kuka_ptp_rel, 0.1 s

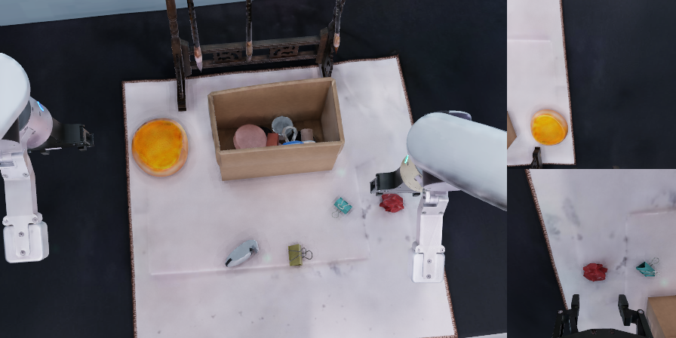R joints 100 36 -125 -87 -20 -30 49, 469 -189 76, 14 -1 -99, 5 100 0, 50. L joints -107 50 113 -82 24 -50 -56, 513 297 198, 22 0 -97, -5 100 -1, 44. Camera 170 48 999, 35 -1 -94, -4 -100 0

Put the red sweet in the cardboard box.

R: PTP_REL {A1 -0.25, A2 0.08, A3 -0.11, A4 0.00, A5 -0.35, A6 0.18, A7 -0.28}
R: GRIP(50.2)
L: GRIP(43.7)
